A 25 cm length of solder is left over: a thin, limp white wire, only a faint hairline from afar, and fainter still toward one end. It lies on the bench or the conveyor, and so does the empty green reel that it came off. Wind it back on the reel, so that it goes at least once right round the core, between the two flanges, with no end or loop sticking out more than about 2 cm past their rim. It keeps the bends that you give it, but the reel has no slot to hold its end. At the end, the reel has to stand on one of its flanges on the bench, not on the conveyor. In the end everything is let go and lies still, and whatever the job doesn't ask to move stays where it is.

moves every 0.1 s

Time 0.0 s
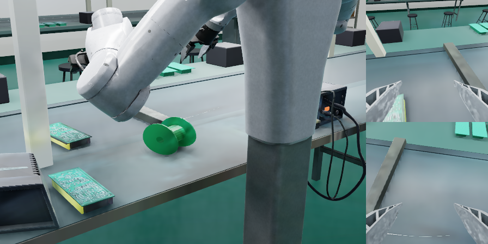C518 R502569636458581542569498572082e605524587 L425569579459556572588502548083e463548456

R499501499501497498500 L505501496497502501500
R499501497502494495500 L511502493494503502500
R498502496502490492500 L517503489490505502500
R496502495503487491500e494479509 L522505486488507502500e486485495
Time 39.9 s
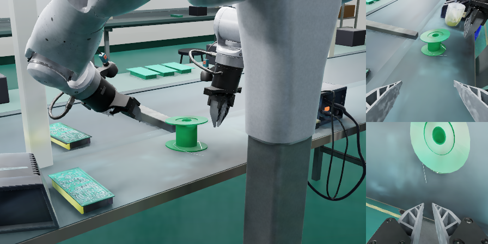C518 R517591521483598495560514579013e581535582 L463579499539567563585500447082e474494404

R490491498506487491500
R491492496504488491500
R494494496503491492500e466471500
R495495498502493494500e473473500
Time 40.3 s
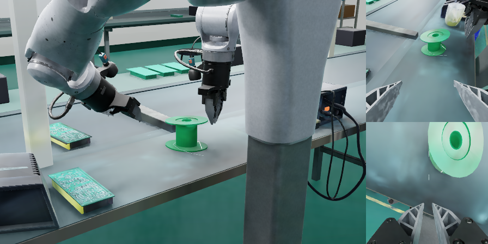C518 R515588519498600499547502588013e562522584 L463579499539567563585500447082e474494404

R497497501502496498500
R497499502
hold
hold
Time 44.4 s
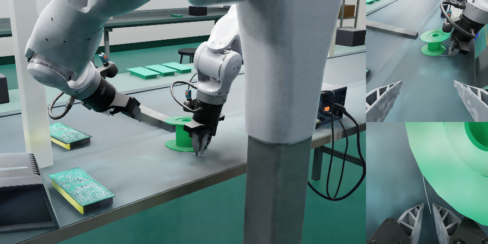C518 R506612524485598512565500576013e548514579 L463579499539567563585500447082e474494404

R500500500
hold
hold
hold
R500501501
R500502500
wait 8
R501502501500500500486
R501502501500500500486
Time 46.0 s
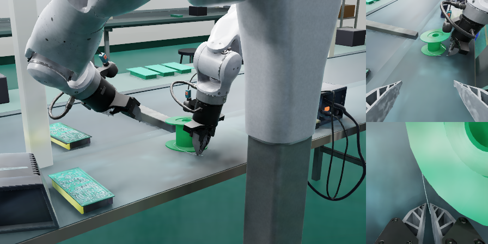C518 R506612524485598513565500576005e548514579 L463579499539567563585500447082e474494404

hold
hold
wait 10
R502500500500496501500
R503498501501493501500
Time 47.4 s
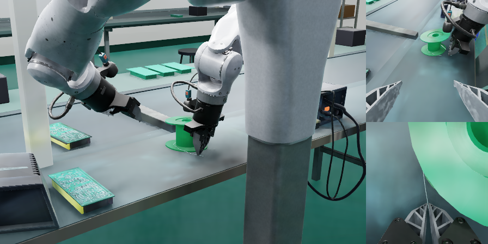C518 R506612524484598512562500578001e548513579 L463579499539567563585500447082e474494404

R506496503502489501500
R506493504503486503500
R507492505503484503500
R508493505503483503500
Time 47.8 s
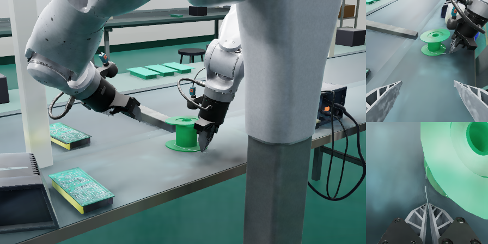C518 R509610525479597512548499588001e548509580 L463579499539567563585500447082e474494404

R506493506502483504500
R507494507502483504500
R506495508502485503500
R506496507502487502500
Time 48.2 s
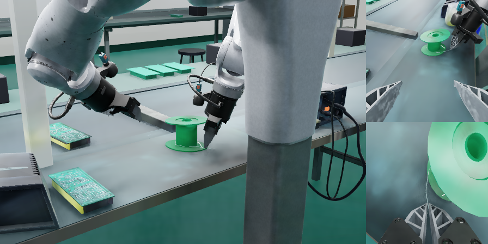C518 R511607527471595508524499597001e551502583 L463579499539567563585500447082e474494404

R503496506502489503500e508492506
R504496506501489503500e509492506
R505497505501488502500
R503498505501492501500
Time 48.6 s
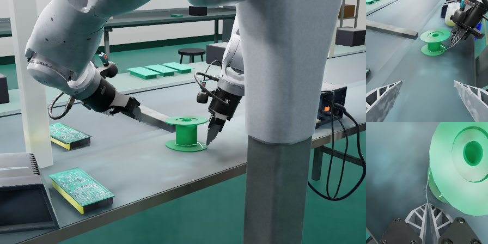C518 R512606529466594505508498600001e553498585 L463579499539567563585500447082e474494404

R501499502
R501499501
hold
hold
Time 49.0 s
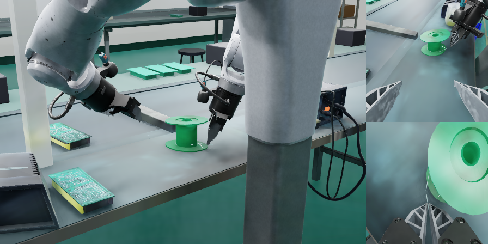C518 R512606529466594505507498600001e554497585 L463579499539567563585500447082e474494404

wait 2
R500498503500494503500
R501496507500489505500
R503497512502486505500
R502497512502484505500
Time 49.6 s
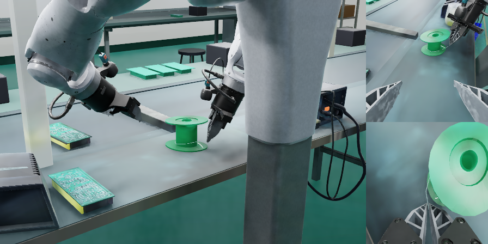C518 R512605531459591498489497599001e556492587 L463579499539567563585500447082e474494404

R502499512503483505500
R501499513504484506500
R501500512504484506500
R500500511504484506500
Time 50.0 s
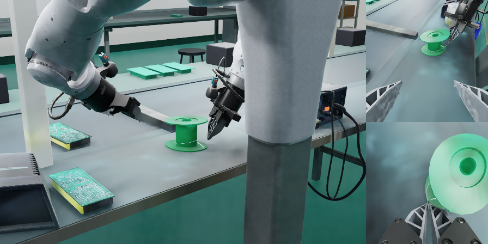C518 R513604534453588491465491593001e558487587 L463579499539567563585500447082e474494404

R498500512504484507500e506493502
R497500512504484507500e506494502
R496501513504486507500
R495500512505485508500
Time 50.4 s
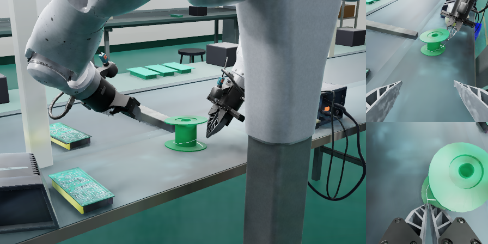C518 R512604537448584484447483583001e560484587 L463579499539567563585500447082e474494404

R495500510505484508500
R495500509504485508500
R494501509504485509500
R494501509504485509500
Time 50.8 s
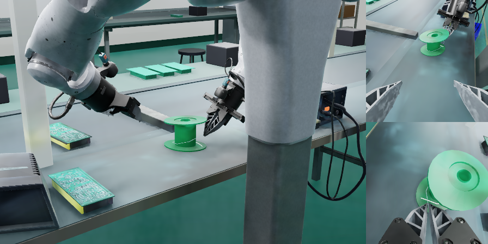C518 R510604541442577475431469565000e558483587 L463579499539567563585500447082e474494404

R494501508505485509500
R495501507505485509500
R495501506504485510500e501506502
R495501506504486510500e502507502
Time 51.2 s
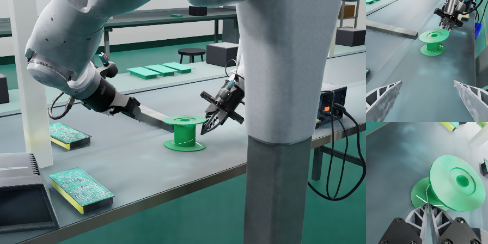C518 R508604543438571466423455545000e558484586 L463579499539567563585500447082e474494404

R495501506504487510500
R495501505504486510500
R496502505504487510500
R496502505503489510500
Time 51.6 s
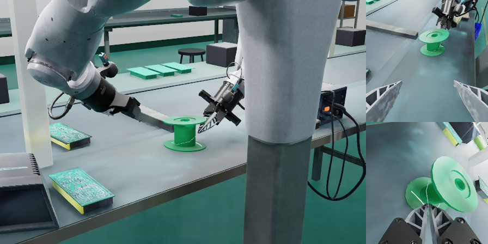C518 R506604545436563457424441527000e557486587 L463579499539567563585500447082e474494404

R498502503502492507500
R498502502502494505500
R498501501501497503500
hold
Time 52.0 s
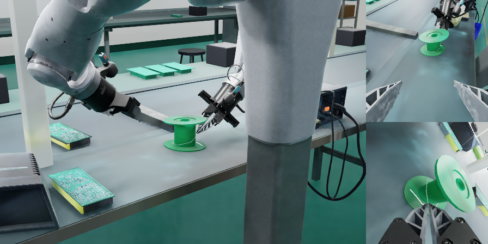C518 R506604546435560454426436520000e557488587 L463579499539567563585500447082e474494404

hold
hold
hold
R500500499500500500515
R500500499500500500515
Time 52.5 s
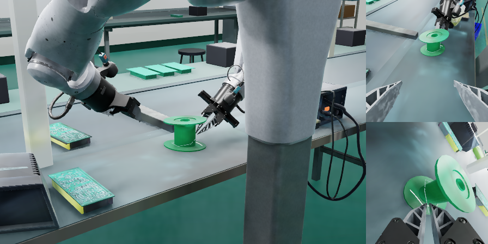C518 R506604545435560454426436520008e557489587 L463579499539567563585500447082e474494404

R500500499500500500511
hold
hold
hold
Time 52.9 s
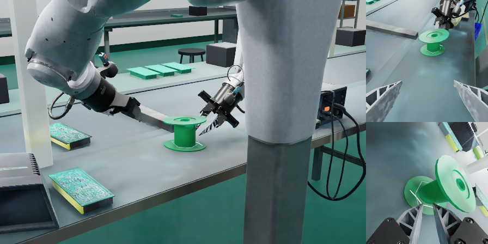C518 R506604545435560454426436520014e558488587 L463579499539567563585500447082e474494404

hold
R506494504
R512489509
R519478517501500499500
R524470521502500497500
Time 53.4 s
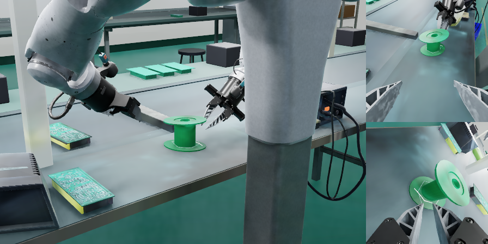C518 R512599548436561453425437520014e561481587 L463579499539567563585500447082e474494404

R521464520506501493500
R516461518509501491500
R509466512508499493500
R506475509506499494500
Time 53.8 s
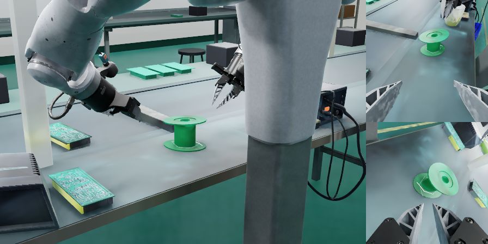C518 R518586554444572460418444515014e564463582 L463579499539567563585500447082e474494404

R503488505503500497500
R500495503e505494499
hold
hold
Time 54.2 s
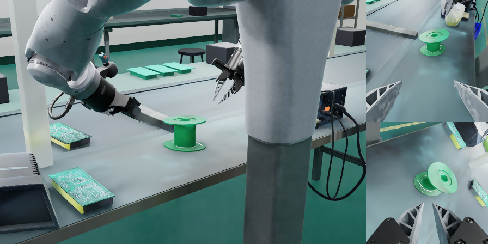C518 R519584555445574461417446514014e565459580 L463579499539567563585500447082e474494404

hold
hold
hold
hold
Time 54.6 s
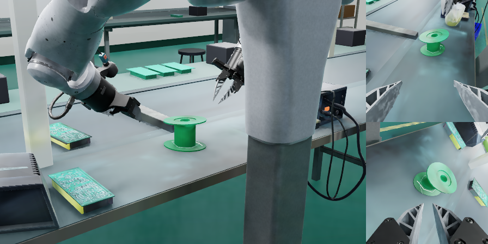C518 R519584555445574461417445514014e565459580 L463579499539567563585500447082e474494404

hold
hold
hold
hold
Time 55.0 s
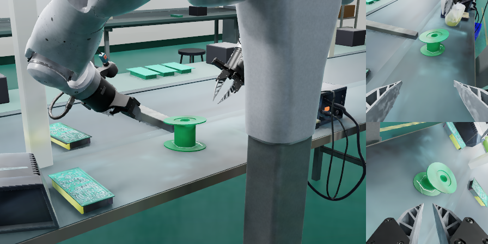C518 R519584555445574461417445514014e565459580 L463579499539567563585500447082e474494404

hold
hold
hold
hold
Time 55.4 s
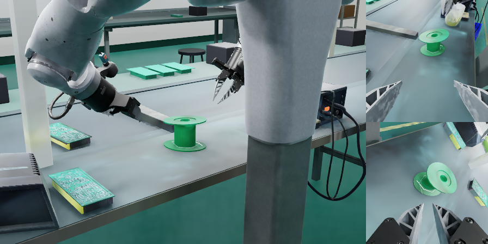C518 R519584555445574461417445514014e565459580 L463579499539567563585500447082e474494404

done
